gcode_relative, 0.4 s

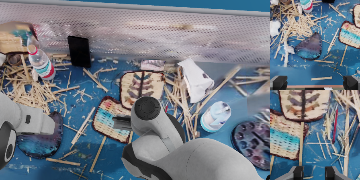R 383 -45 125, 0 0 -100, -10 -100 0, 30. L 327 302 304, 1 -1 -100, 0 -100 1, 78. Camera 144 -29 1252, 32 2 -95, 6 -100 0

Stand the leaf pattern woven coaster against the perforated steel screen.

T1 G91 G1 X4.1 Y19.5 Z-37.1 A0.2 B-0.1 C-1.0 S29.7
